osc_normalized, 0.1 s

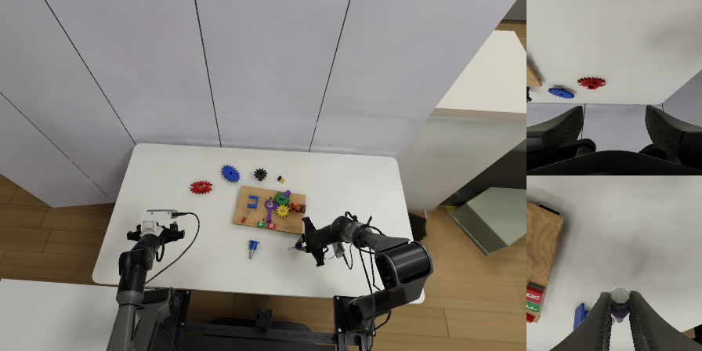R 204 -130 65, 1 47 -88, -94 -29 -17, 13. L 220 325 186, 68 5 -73, -6 100 1, 69. Camera -95 6 1091, 49 0 -87, 3 -100 1

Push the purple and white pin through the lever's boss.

[0.017, 0.015, 0.019, -0.017, -0.087, 0.075, 1.00, 0.000, 0.000, 0.000, 0.000, 0.000, 0.000, -0.39]
